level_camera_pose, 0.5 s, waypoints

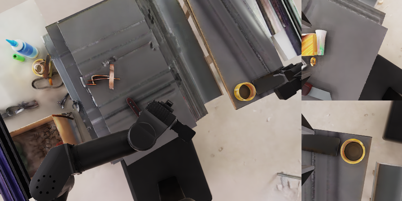R 538 833 113, 0 100 0, -55 0 83, 52. L 70 865 -19, 10 99 1, -60 7 -80, 70. Camera 1133, 3 100 4, 100 -3 0
R635708278500600500445500583052 L517716245510599501440507420070

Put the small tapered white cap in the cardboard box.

R635708278500600500445500583051 L524717245505600505436507423071
